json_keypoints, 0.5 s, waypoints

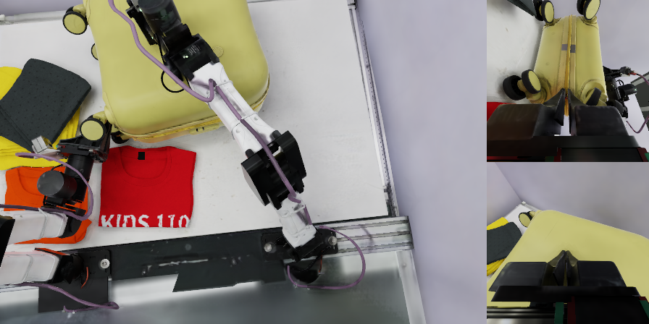R 551 14 253, 82 47 -32, 50 -87 1, 0. L 345 169 122, 98 -20 -8, 7 -5 100, 9. Camera 66 -159 885, 20 -2 -98, -10 -100 0
{"right": {"points": [452.5, -43.2, 291.1, 545.9, 22.2, 252.6, 556.0, 4.9, 252.8]}, "left": {"points": [227.6, 193.6, 130.9, 345.8, 168.6, 135.9, 343.8, 170.1, 107.3]}}

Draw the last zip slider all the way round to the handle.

{"right": {"points": [449.1, -44.3, 272.2, 538.7, 20.0, 223.8, 548.9, 2.8, 223.9]}, "left": {"points": [194.7, 141.6, 128.7, 315.3, 144.9, 134.5, 313.4, 145.6, 106.5]}}
